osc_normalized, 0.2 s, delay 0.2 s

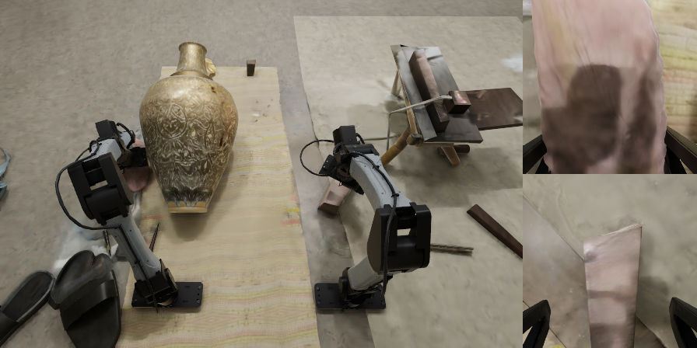R 337 -270 113, 28 -18 -94, -52 -85 1, 97. L 453 460 23, 39 7 -92, 21 -98 1, 78. Camera -139 -10 950, 51 1 -86, 1 -100 0

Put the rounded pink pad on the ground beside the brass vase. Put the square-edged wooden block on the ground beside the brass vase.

[0.000, 0.000, 0.000, 0.000, 0.000, 0.000, -1.00, -0.002, -0.002, 0.001, 0.000, 0.000, 0.000, -0.21]
